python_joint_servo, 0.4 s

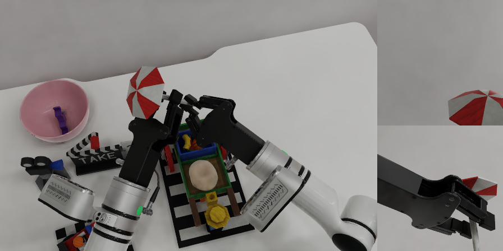R joints 17 109 -148 -61 45 -50 -51, 426 -13 260, 77 62 16, 37 -64 67, 8. L joints -12 -113 143 62 -38 55 -25, 421 24 296, 78 -57 27, -61 -58 54, 31. Camera 111 68 804, 45 -11 -89, -25 -97 0
right.servo_j([0.303, 1.906, -2.592, -1.068, 0.787, -0.881, -0.890])
right.gripper.move(0.008)
left.servo_j([-0.218, -1.976, 2.494, 1.075, -0.670, 0.959, -0.444])
left.gripper.move(0.031)

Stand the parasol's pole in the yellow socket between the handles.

right.gripper.move(0.000)
left.servo_j([-0.222, -1.977, 2.490, 1.073, -0.674, 0.952, -0.440])
